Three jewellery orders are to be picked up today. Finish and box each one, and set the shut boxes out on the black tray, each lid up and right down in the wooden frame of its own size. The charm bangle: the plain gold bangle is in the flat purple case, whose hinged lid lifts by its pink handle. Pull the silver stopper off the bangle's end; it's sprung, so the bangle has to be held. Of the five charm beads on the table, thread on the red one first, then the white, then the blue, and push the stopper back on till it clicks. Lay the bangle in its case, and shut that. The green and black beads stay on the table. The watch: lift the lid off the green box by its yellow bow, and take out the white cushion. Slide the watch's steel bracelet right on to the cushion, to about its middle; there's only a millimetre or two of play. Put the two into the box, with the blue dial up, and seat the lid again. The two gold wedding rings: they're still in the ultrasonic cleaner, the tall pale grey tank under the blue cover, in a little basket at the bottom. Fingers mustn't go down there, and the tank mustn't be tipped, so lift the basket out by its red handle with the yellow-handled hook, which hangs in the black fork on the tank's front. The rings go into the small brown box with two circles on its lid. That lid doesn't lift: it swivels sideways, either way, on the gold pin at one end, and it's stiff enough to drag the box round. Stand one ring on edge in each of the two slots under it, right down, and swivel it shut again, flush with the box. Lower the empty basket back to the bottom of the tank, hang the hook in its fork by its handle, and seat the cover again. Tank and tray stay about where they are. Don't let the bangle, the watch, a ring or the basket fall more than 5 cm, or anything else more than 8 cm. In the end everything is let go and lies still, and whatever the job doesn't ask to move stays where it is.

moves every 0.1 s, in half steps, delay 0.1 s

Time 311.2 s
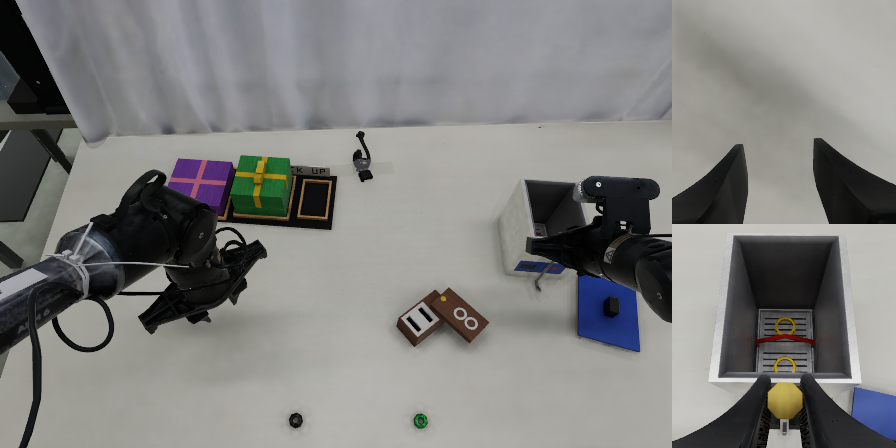C556 R583632332508576564599500489014 L462642312495600504577501564031

R492416458
R492402460
R495386472
R497376482
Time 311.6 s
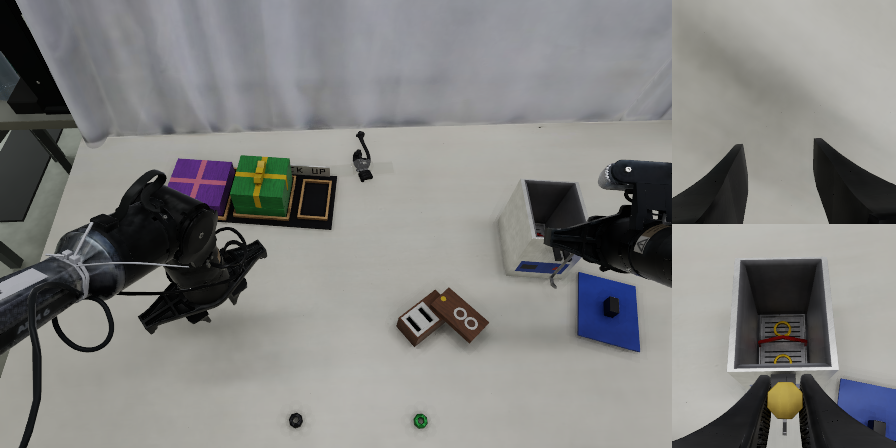C556 R584618328509576565599500487014 L462642312495600504577501564031

R495388486
R495406486
R497446486
R497476488
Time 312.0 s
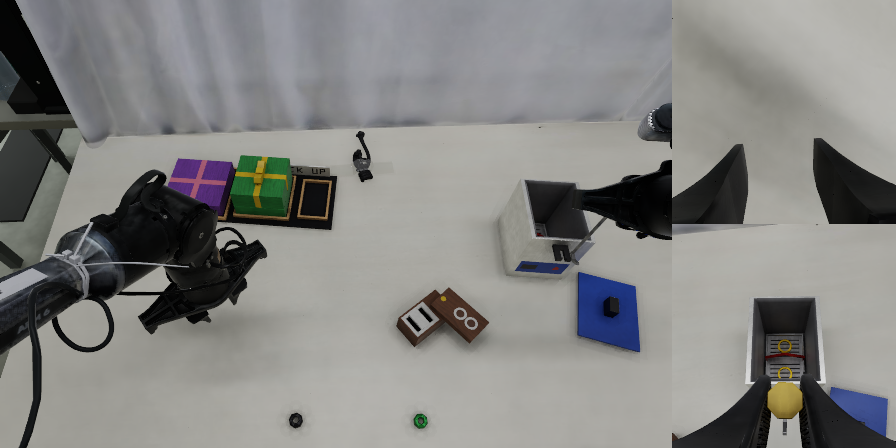C556 R583601327508576565599500488014 L462642312495600504577501564031

R497492490
R498496492
R498494494
R498494494
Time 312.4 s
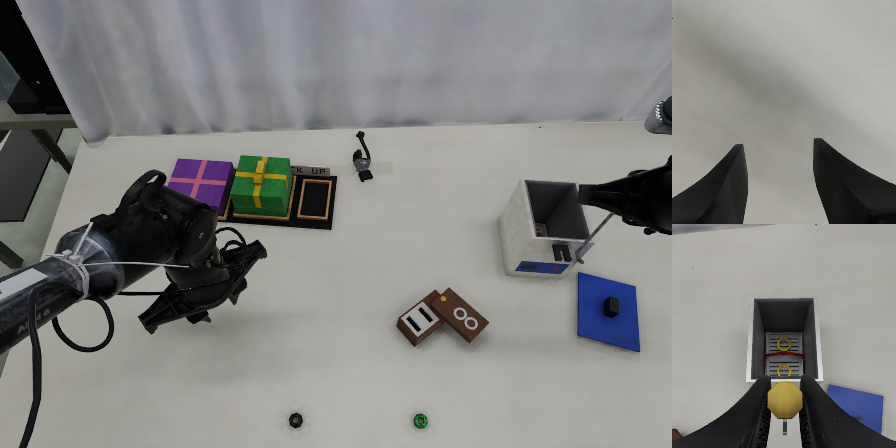C556 R583600327508576564599499488014 L462642312495600504577501564031

R498494494
R498496496
hold
hold
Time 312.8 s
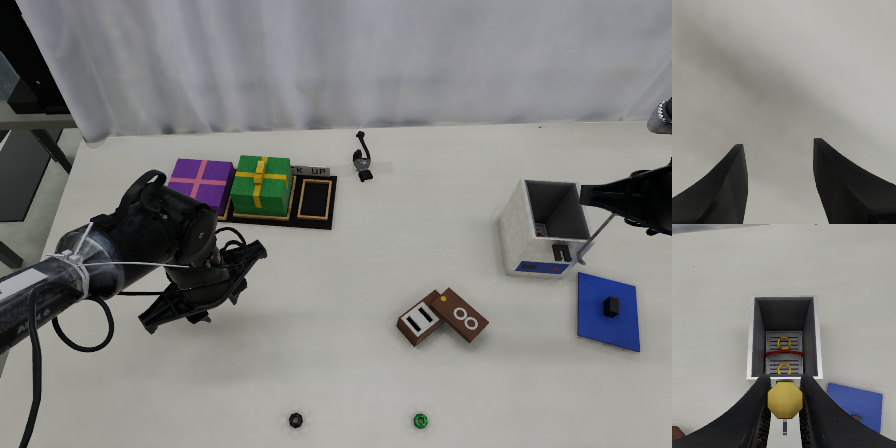C556 R583599326508576564599499488014 L462642312495600504577501564031

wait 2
R502498532
R507496564
R511496602
R516500619
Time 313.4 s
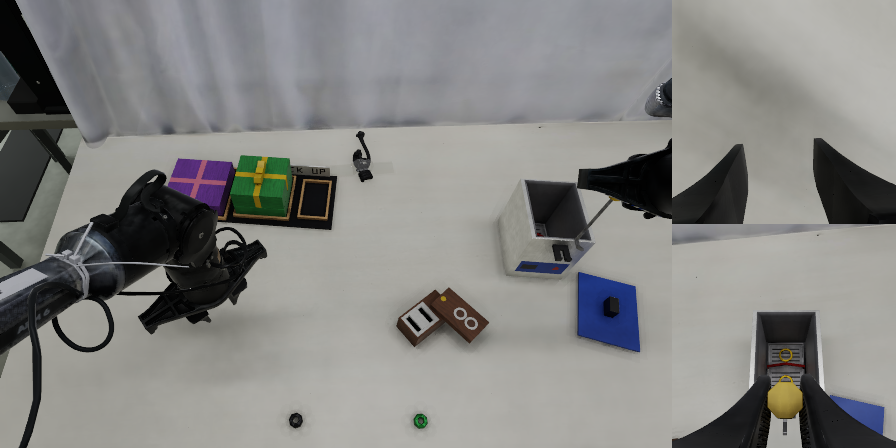C556 R583597332508576565599500489014 L462642312495600504577501564031

R518512625498498500490
R518522623
R517564589
R513602557
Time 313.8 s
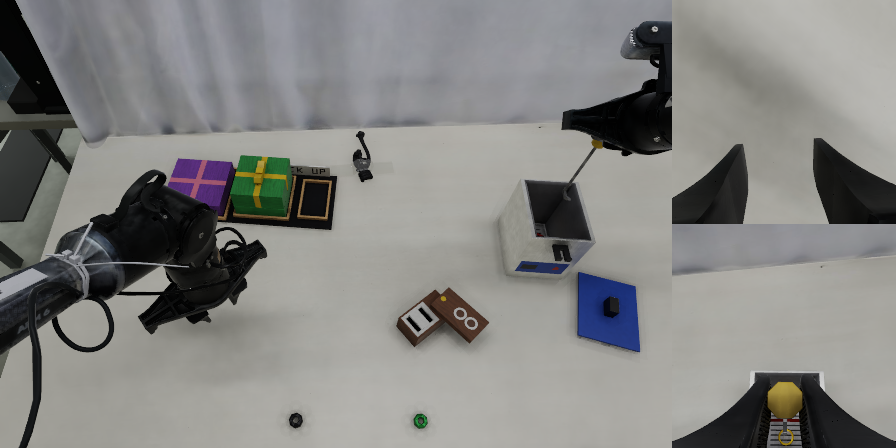C556 R585598352507576565599500490014 L462642312495600504577501564031

R507628528
R503640516
R502622508
R502600506
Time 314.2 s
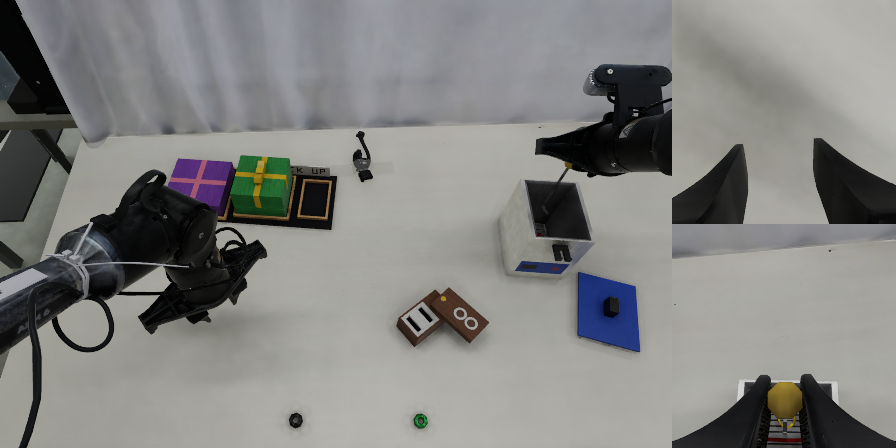C556 R586616357506577564600500491014 L462642312495600504577501564031

R500572506
R500558504
R502540502
R502526502
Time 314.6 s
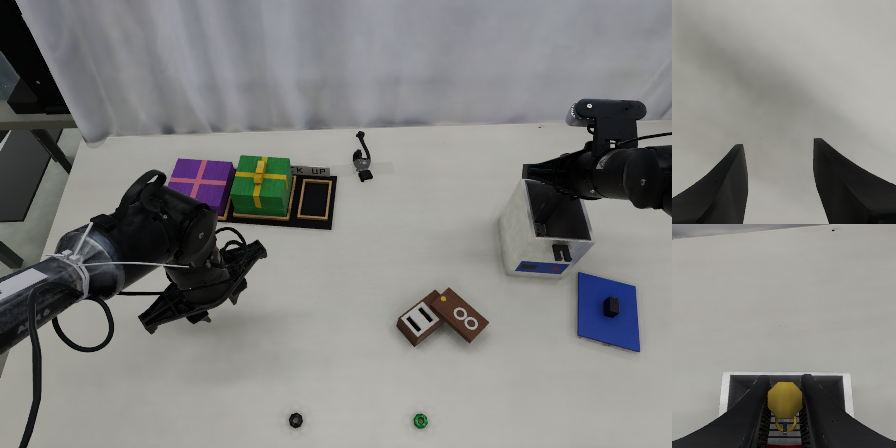C556 R586627357507576564599500490014 L462642312495600504577501564031

R500518500
R500516500
R502516500
R502516500
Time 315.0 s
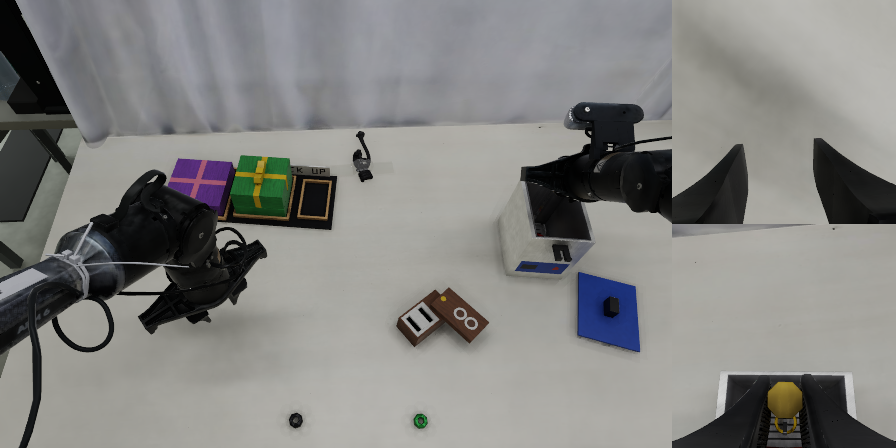C556 R586627358507576565599500490014 L462642312495600504577501564031

R499514488
R497510476
R496504466
R494490462
